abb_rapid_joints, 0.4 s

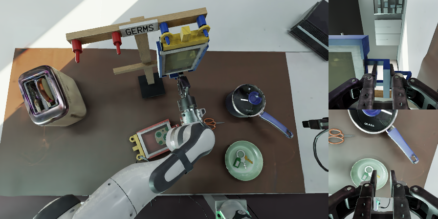R joints 9 -13 -17 -108 -4 97 -10, 491 -481 324, 0 0 -100, 8 -100 0, 23. L joints -44 44 -10 -80 115 109 -38, 716 -74 199, 97 23 5, 5 2 -100, 24. Camera 470 4 763, 15 -2 -99, 0 -100 2
T_ROB_R: MoveAbsJ [9.1,-13.0,-16.9,-108.2,-4.1,96.5,-10.1], vmax, fine, tool0;
T_ROB_R: g_MoveTo 23.4;
T_ROB_L: MoveAbsJ [-44.1,44.5,-10.4,-80.1,115.5,108.5,-38.2], vmax, fine, tool0;
T_ROB_L: g_MoveTo 24.2;

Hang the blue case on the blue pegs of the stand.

T_ROB_R: g_MoveTo 23.5;
T_ROB_L: MoveAbsJ [-45.9,40.3,-11.9,-86.5,112.5,104.3,-39.9], vmax, fine, tool0;
T_ROB_L: g_MoveTo 23.7;
